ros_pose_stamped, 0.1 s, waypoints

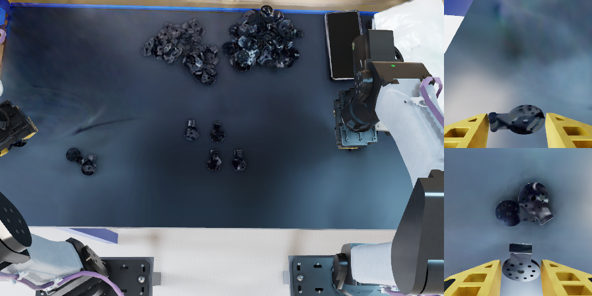R 267 -233 59, 6 1 -100, -100 -2 -6, 27. L 250 383 59, 5 3 -100, 60 -80 1, 40. Camera 1 -4 854, 28 0 -96, -1 -100 0
right_pose: {position: {x: 0.2668, y: -0.2332, z: 0.0592}, orientation: {x: -0.714, y: 0.699, z: -0.020, w: 0.026}}
right_gripper: {position: 0.0267}
left_pose: {position: {x: 0.2504, y: 0.3833, z: 0.0592}, orientation: {x: -0.947, y: -0.319, z: -0.028, w: 0.006}}
left_gripper: {position: 0.0396}

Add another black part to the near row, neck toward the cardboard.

right_pose: {position: {x: 0.2665, y: -0.2326, z: 0.0589}, orientation: {x: -0.799, y: 0.601, z: -0.024, w: 0.019}}
right_gripper: {position: 0.0149}
left_pose: {position: {x: 0.2570, y: 0.3732, z: 0.0582}, orientation: {x: -0.948, y: -0.319, z: -0.024, w: 0.006}}
left_gripper: {position: 0.0279}
